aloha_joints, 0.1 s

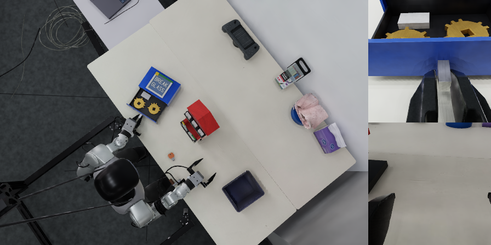R joints 2 -6 -2 -23 4 21 6, 320 -160 70, 98 9 -19, 10 -100 1, 82. L joints 30 3 -1 -35 -8 15 17, 205 226 32, 87 32 -36, 34 -94 -1, 10. Camera 229 -99 1504, 9 12 -99, 80 -60 0
[0.532, 0.049, -0.023, -0.615, -0.140, 0.268, 0.294, 0.12, 0.036, -0.100, -0.033, -0.407, 0.072, 0.370, 0.099, 1.00]

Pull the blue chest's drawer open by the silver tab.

[0.542, 0.044, -0.032, -0.625, -0.133, 0.269, 0.299, 0.00, 0.036, -0.100, -0.033, -0.407, 0.072, 0.370, 0.099, 1.00]
